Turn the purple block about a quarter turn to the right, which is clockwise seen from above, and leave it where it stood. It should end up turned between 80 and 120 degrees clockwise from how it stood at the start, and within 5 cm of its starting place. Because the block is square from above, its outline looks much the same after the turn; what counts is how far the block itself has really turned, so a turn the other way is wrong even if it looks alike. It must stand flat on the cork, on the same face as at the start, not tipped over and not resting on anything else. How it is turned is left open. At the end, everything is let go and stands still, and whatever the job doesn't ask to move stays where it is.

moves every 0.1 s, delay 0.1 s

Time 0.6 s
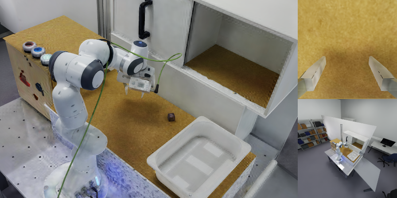C540 R493787595494600504599506485080e441678498

R560487455498488497500
R560489456498488497500
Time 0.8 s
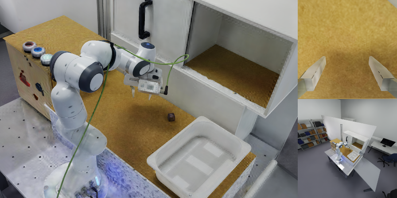C540 R505785587495600504600505492080e442678496

R561492456498488497500
R561493457497488497500
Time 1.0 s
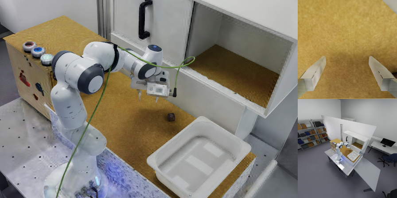C540 R514784580496600503600504497080e443678495

R560497460497488498500
R558500463497489498500
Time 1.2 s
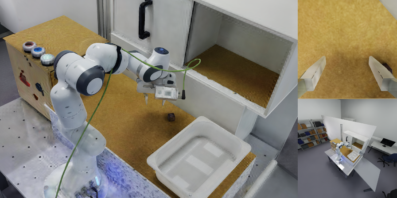C540 R521784575498600503600502502080e443678495

R552502469497490498500
R546503474496491498500
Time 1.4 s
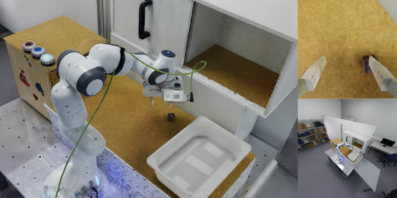C540 R529783569498600503600501507080e445678495

R535503482497493498500
R527502489497495499500
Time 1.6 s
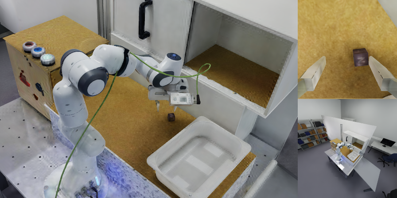C540 R537784564499600502599501511080e448678496

R518500494498496499500
R513499497498497499500
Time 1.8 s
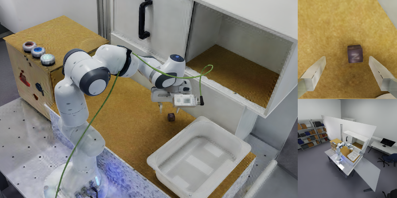C540 R540785562499600501599501513080e449679497

R510498498498498499500
R508497498
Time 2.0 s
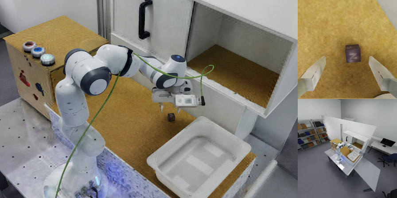C540 R540785562499600501599501514080e450679498

R508497498
R507497498
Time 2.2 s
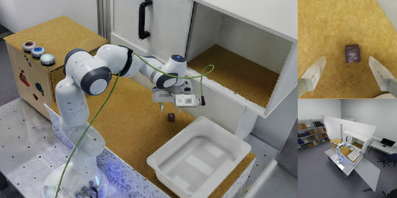C540 R541785562499600501599501514080e450679498

R506498498
R504499499
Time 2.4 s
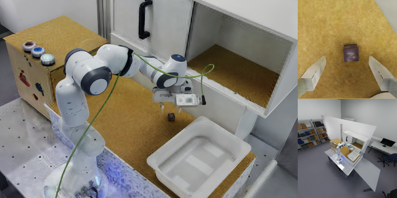C540 R542785562500600501599500515080e450679498

R502500499
hold
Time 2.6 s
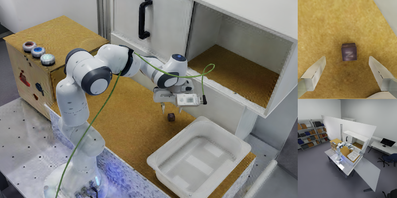C540 R542785562500600500599500515080e451679498

hold
hold
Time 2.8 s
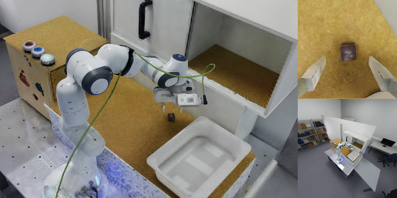C540 R543785561500600500599500515080e451679499

R498499500
hold
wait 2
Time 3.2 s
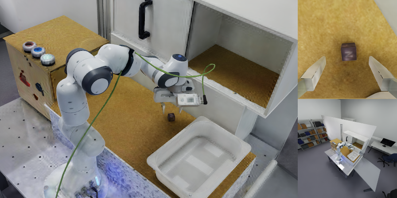C540 R543785562499600499599501515080e451679499

hold
hold
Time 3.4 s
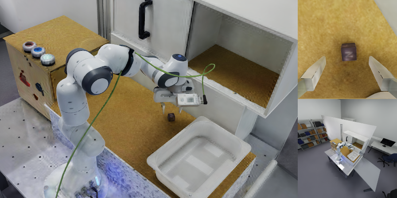C540 R543785562499600499599501515080e451679499

R499512499
R499523499501499499500
R500527499
R500531500
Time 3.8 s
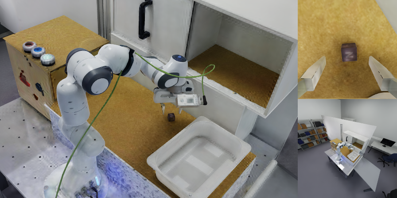C540 R542787561500600499599501516080e452679499

R500529500
R501522501
